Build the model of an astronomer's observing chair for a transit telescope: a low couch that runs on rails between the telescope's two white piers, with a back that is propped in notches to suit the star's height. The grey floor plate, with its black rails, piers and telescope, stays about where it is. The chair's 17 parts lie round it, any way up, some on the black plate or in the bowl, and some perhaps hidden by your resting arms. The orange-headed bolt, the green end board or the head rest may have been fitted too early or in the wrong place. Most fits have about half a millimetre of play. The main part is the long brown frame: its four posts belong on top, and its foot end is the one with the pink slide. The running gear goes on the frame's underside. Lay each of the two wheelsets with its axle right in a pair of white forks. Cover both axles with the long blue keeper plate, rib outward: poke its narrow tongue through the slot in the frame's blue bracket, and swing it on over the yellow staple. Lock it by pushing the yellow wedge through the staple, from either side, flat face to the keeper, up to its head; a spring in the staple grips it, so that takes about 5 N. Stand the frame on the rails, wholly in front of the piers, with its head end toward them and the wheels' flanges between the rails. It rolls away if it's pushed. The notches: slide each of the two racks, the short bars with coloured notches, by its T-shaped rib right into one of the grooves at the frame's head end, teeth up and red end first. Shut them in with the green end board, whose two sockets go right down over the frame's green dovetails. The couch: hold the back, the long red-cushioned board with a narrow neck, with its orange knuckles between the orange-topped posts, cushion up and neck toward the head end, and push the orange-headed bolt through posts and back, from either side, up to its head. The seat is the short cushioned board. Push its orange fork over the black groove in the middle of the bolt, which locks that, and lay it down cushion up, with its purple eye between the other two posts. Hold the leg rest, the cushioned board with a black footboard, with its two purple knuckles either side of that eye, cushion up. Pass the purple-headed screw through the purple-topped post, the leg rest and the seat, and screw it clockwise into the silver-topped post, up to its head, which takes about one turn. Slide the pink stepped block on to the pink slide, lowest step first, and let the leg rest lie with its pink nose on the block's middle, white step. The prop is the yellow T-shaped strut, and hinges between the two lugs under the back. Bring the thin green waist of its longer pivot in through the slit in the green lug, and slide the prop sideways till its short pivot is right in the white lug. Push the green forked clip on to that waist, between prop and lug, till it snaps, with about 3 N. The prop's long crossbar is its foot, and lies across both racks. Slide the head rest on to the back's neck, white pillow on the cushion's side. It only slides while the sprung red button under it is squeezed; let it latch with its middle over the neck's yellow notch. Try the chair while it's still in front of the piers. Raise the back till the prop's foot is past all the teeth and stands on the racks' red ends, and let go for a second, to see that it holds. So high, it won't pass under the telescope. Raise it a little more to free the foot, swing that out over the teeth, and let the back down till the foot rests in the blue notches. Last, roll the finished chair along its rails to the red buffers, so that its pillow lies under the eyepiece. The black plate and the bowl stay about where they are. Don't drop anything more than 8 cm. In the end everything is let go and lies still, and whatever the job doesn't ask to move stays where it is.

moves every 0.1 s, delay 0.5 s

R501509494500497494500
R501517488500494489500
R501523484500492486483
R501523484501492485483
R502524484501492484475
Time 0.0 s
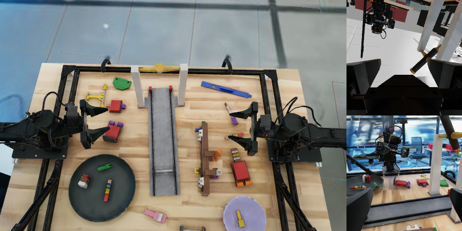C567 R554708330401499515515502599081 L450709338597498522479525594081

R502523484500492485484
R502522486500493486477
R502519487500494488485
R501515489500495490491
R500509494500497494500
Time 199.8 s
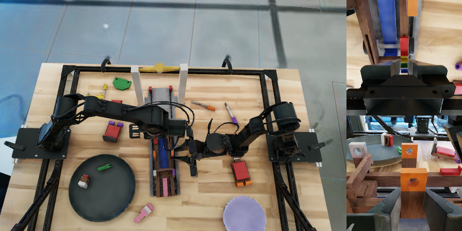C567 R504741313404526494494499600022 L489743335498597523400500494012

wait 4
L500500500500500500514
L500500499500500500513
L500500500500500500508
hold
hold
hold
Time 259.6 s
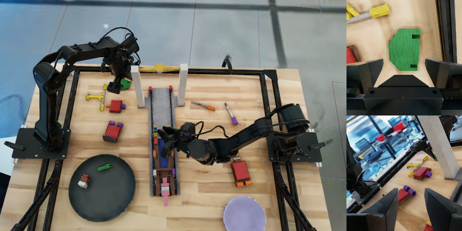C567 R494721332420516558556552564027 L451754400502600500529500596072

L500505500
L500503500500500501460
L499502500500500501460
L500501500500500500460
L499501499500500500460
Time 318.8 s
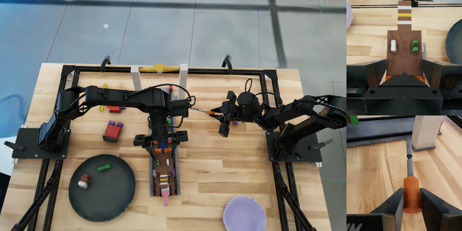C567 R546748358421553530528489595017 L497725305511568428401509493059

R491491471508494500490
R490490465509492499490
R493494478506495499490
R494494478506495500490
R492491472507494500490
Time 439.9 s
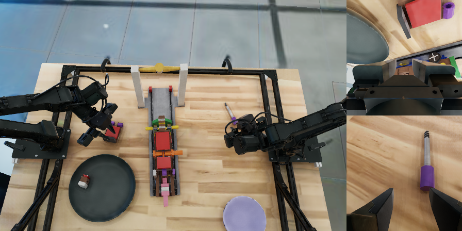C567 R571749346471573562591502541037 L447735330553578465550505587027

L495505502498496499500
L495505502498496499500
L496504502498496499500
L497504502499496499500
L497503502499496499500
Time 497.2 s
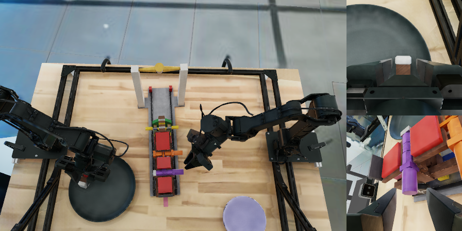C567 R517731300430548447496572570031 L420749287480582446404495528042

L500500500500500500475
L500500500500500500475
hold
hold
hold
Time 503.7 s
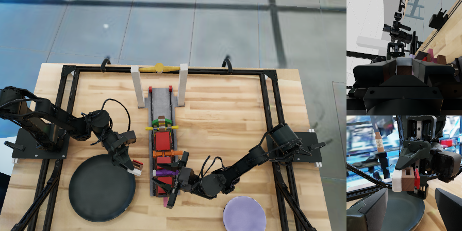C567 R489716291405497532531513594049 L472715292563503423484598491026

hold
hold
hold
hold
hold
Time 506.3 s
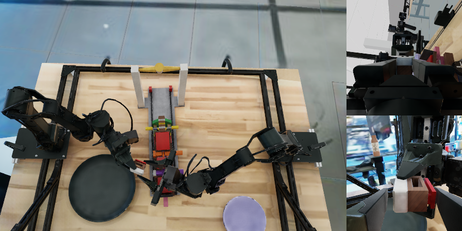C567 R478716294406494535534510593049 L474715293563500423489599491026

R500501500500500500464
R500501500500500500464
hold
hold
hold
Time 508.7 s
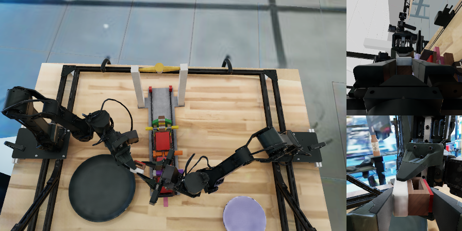C567 R477715295406494535534511593037 L474715293563500423489599491026

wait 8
R505500498 L497500503
R511500496 L494500506
R511502496 L494501507
R511499498498499500490 L494501507
R512497500495498500490 L492500508
R511492503492496501490 L491500509501500500500
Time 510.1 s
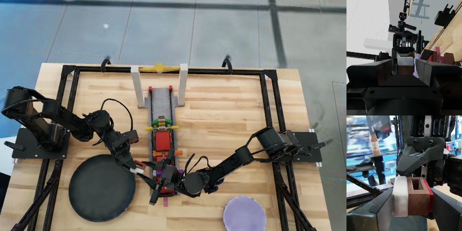C567 R477716294406494535534511593037 L474715293563500423489599491039

R509491505490495501490 L492500508502500500500
R506493505492496500490 L494500506
R504493508494498500490 L495500506502500500500
R503493509495498500490 L494500507503500500500
R502494508496498500490 L494500506
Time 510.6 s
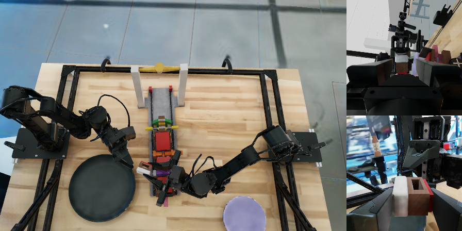C567 R483714294406495533532517593037 L470715297564500423489599491039

R502494508496498500490 L495502506508500500500
R503493510495498500490 L497503507514499499500
R503494509495498500490 L498503507513499500500
R503495510496498500490 L499503507513500499500
R503495511496498500490 L500504509515500499500
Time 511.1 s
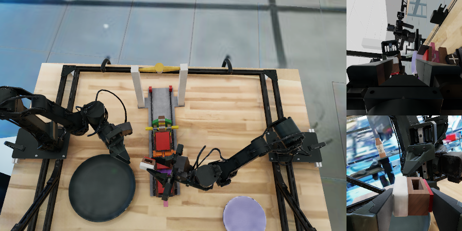C567 R485710298404498529527528592037 L468715300564503423489599495039

R502495510496498501490 L500503508513500499500
R502496510496498500490 L501503508511499499500
R503495511496498500490 L502504510512499499500
R503495509497498500490 L501505508511499500500
R502496510497498500490 L501503508510500500500
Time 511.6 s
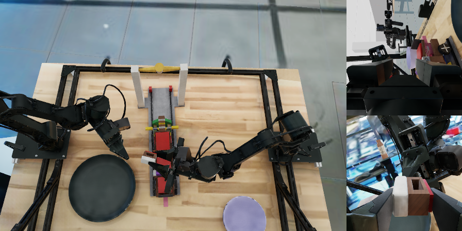C567 R487706302403500526524535591037 L467717304563520425490598517039

R502495511496498500490 L502504509511500500500
R502496511497499500490 L502504508510500499500
R502497510496498500490 L502504508509499499500
R502498512496498500490 L502504509510499499500
R502498511497498500490 L501504507509500499500
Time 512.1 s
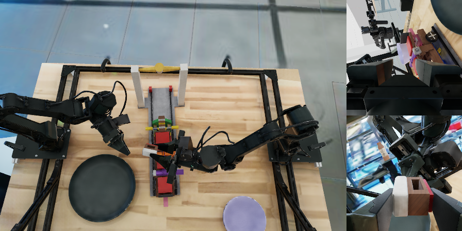C567 R488703307403500523521541589037 L467719308564532430490593534039

R502499511497499500490 L502504508509500500500
R502499511496498500490 L502505509509500500500
R502500511497498500490 L502504507508500499500
R502498511497498500490 L502505507508500499500
R502498513496498500490 L502505509509499500500
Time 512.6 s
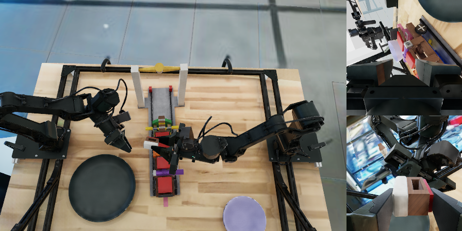C567 R489701313402501520518548586037 L468721312565543437493586551039

R502499511497499500490 L502504508508500500500
R502501511497499500490 L502504508508500500500
R502500511496498500490 L503504509509500499500
R502501511497498500490 L502504508508499500500
R502502511496498500490 L501504507508499500500
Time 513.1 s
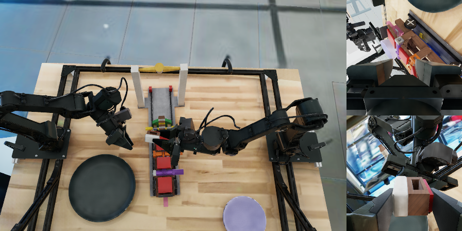C567 R490700319402502517516553583037 L469723316566551444493578562039

R502502512496498500490 L502505508509500500500
R502502512497498500490 L502504508508500499500
R502502511497498500490 L502504508508500499496
R502502512496498500490 L502505509509500500500
R502502511496499500490 L502503508508500500500
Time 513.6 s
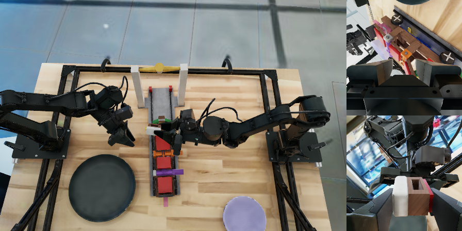C567 R491699324401502515513558580037 L470725320566558452493569572039

R502502511497499500490 L502503508508500499500
R502504512496498500490 L503504509509500499500
R502503511496498501490 L502505507508500500500
R502506510496498500490 L502504507509500500500
R502506511496498500490 L502504509510499500500
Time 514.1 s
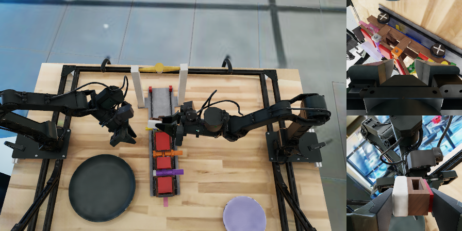C567 R492700331401503512511564576037 L471727324566563460494557582035

R502505511496498500490 L502504508508499500500
R502505511496498500490 L502504508508500499500
R502507512496498500490 L502504509510500499500
R502507510497498499490 L502504508509500500500
R502507509496498500490 L502504508509499500500
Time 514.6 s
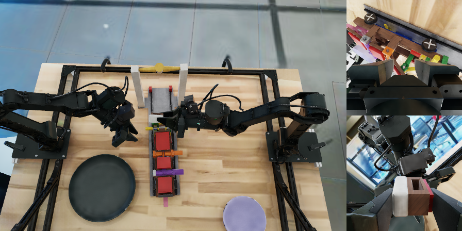C567 R493701336400502510508569572037 L472729328567568470494545589035

R502508509495498500490 L502505508510500500500
R502508509495498500490 L502505507510500500500
R501508509496498500490 L502504507509500499500
R502508507496498500490 L502504506509500499500
R502508506496498500490 L501504506509500500500
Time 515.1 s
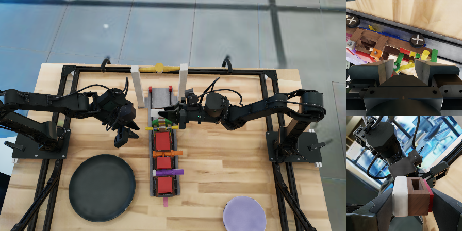C567 R494703342400502506506573568037 L474731332568571480494532595035

R501507505496498500490 L501504505508500501500
R501506505497498500490 L502503505507499500500
R501506505497499500490 L502504505507499500500
R501506503497499500490 L502503505508500500500
R501506503497499500490 L501503504507500500500
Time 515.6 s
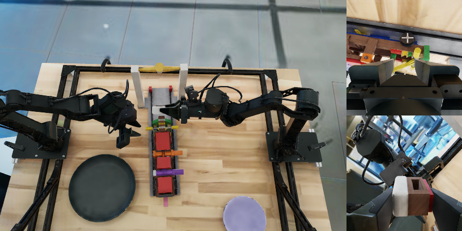C567 R494707346400501503503579561037 L475733335569572492495515599035

R501506503497498500490 L501503503506500500500
R501505503497498500490 L501503503506500500500
R501504502 L500502502504500500500
R501503500498499500490 L501501502504500500500
R501505500497499500490 L501502501505500500500
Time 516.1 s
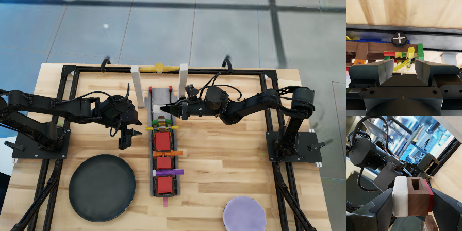C567 R495709348400501501501582557037 L476735337569572501495503600035

R501506501496499500490 L502501501505500499500
R501508501496498499490 L501503501505500500500
R501506501496498500490 L501502502506499500500
R502507500496498500490 L501503502506499500500
R501504501496499500490 L502502502506500500500
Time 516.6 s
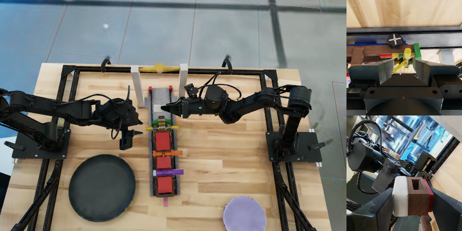C567 R495711349400500499499584553037 L476736338569572507495495600035

R501506501497499499490 L501502502504500500500
R501503501
hold
R500502499
hold
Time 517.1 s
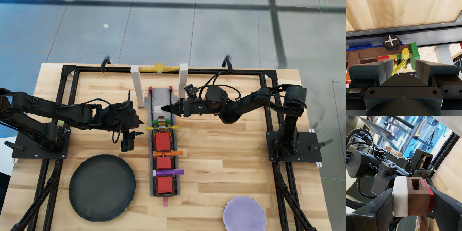C567 R496713349400500496498588547037 L477737339570570514494486599035

hold
L502503500
L505505501
L505506502
L505504502
L505503501
L504503501
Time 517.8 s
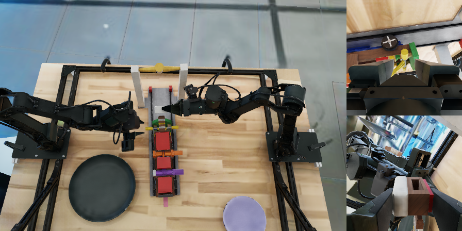C567 R496714349400500496498589546037 L478737339570570515495484599035

L504501501
L504502500
L504503500
L504503501
L504502501
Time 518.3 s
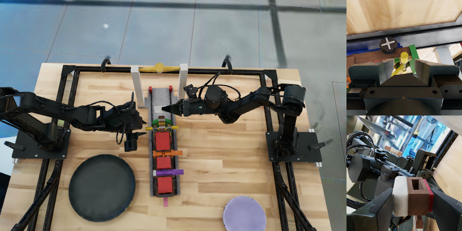C567 R496714349400500496498589546037 L480740340570570516494484598035

L504502501
L504503501
L504503500
L504503501
L504502501
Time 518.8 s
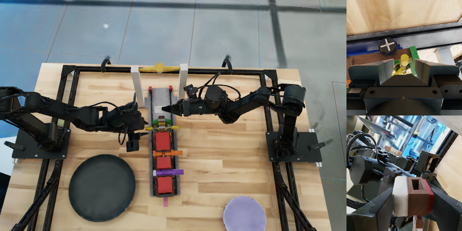C567 R496714349400500496498589546037 L481741340570570516494484598035

L502501500501501500466
L501500500501500500466
L500501500500500500479
L500500499500500500489
L500499500500500500489
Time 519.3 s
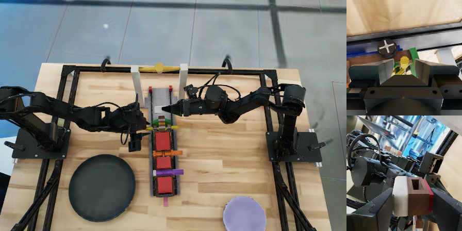C567 R496714349400500496498589546037 L483743341570570516494484598035

L500499500500500500489
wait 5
R501503497
R501504494500499501490
R501506494
R501503497
R501502499
R500502497
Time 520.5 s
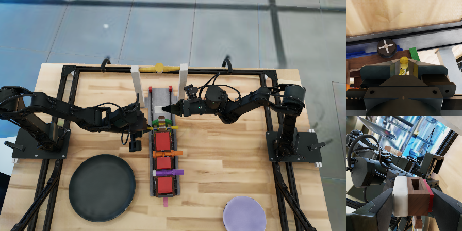C567 R496714349400500495498589546037 L483743341570570516495483598013

R500502496
R500503496
R500503496
R500503496
R501503496
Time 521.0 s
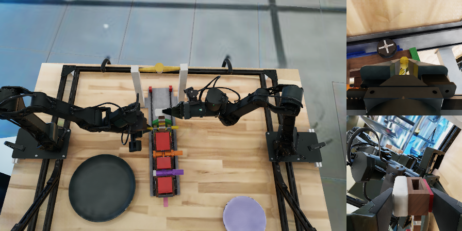C567 R496715347400499495497589546037 L483743341570570516495483598013

R501502498
hold
R500502500
hold
R500502500
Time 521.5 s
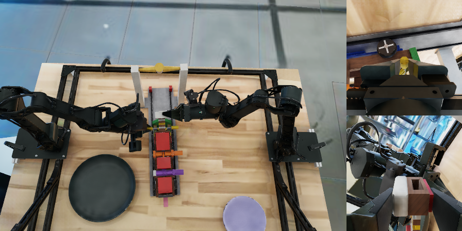C567 R496716345400499495497589546037 L483743341570570516495483598013

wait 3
R500503495
R501504491
R501505490
R501505493
R500503495
R500503496
R500503496
R501503496
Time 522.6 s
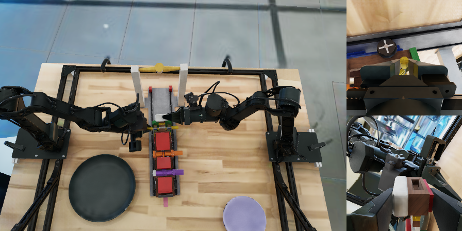C567 R496718342400499494497589546037 L483743341570570516495483598013

R501502497
R500501497
R500502496
R500502497
hold
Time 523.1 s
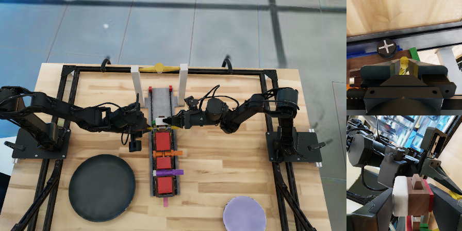C567 R497719339400499494497589546037 L483743341570570516495483598013

hold
hold
hold
hold
hold
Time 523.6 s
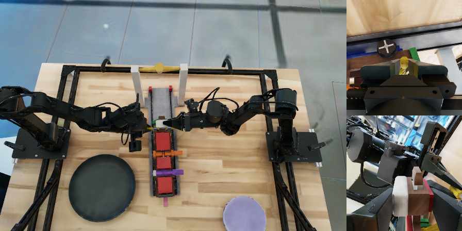C567 R497720338400500494497589546037 L483743341570570516495483598013

hold
R501500500
hold
hold
hold
hold
hold
hold
hold
R500500499
hold
hold
hold
hold
hold
R499500501
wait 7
R500500500500500500514
R501500501500500500513
R500500500500500500512
hold
hold
hold
hold
hold
hold
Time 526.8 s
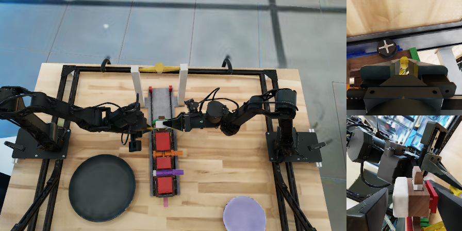C567 R497720338400499495497589546049 L483743341570570516495483598013

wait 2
R513501501
R525501502
R527502501502499499500
R524503500505499499500
R517506498511499498500
R513508497516498498500
R510509496519498498500
R511510496519498497500
R510510496519498497496
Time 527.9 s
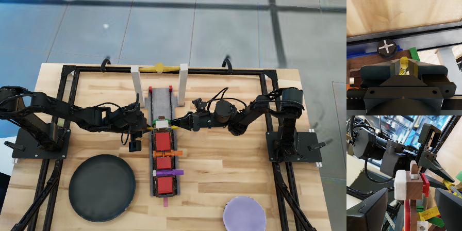C567 R506721338400501494498587549049 L483743341570570516495483598013

R510511496519498497500
R510509496519498497495
R511509496519498497500
R511511496519499497500
R510510495519498497500
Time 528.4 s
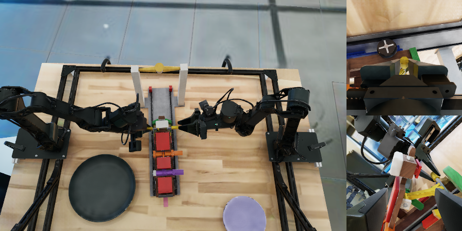C567 R512725336401508491499568573048 L483743341570570516495483598013

R510510496518498497495
R511510496518498497495
R507506497511499498500
R505506498510499498500
R506505498511499499500
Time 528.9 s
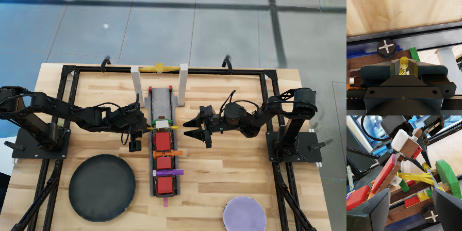C567 R517730334402516491499541591044 L483743341570570516495483598013

R507506498512499499500
R504504499506500499500
R503503499505500499500
R503503499506500499500
R504504498507499499500
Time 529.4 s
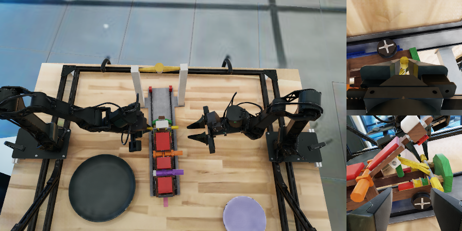C567 R521734332403522492496518598040 L483743341570570516495483598013

R504504499507499499500
R504504499506499499500
R503502500505500499500
R502501499
hold
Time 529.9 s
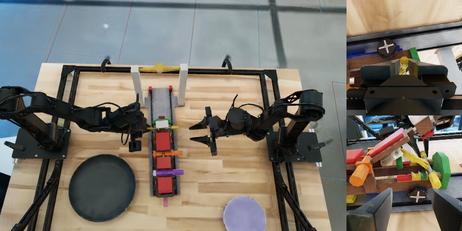C567 R523736332403524494496507600040 L483743341570570516495483598013

hold
hold
hold
L501495498498500500490
L501490495497500500490
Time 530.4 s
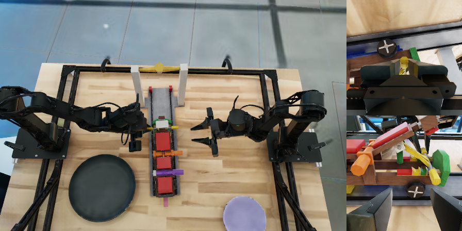C567 R524737331404526495495500600040 L483743341570570516495483598013

L502488495
L502494492492501499490
L501498490487501499490
L501499491488500499490
L502498491490500498490
L501499491490500499490
L501500491489501499490
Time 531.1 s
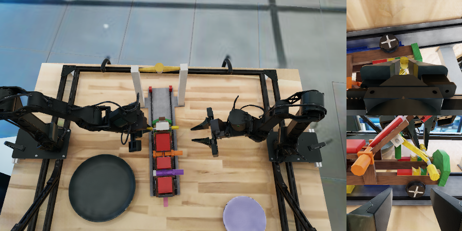C567 R524737331404526495495500600040 L483740339569571512495488599013

L501499493491500499490
L501500494493500499490
L500500494494500499490
L500500494494501499490
L500500494494501500490
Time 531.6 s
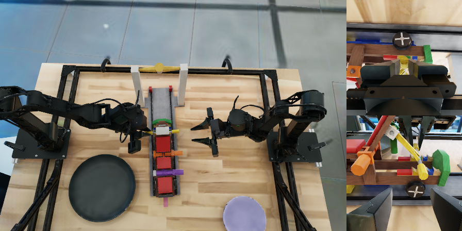C567 R524737331404526495495500600040 L484740334570571498495508600013

L501500494494500500490
L501501494494500500490
L500500496496500500490
L500501499495500499490
L500504499494500499490
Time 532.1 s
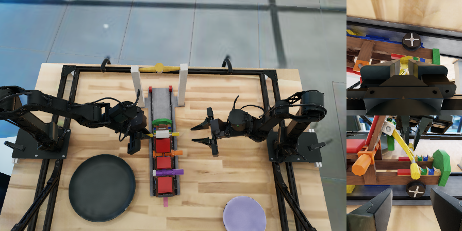C567 R524737331404526495495500600040 L484740331571570490495519598013

L500505499493500499490
L500505499493500500490
L500505500494500500490
L500504501496500500490
hold
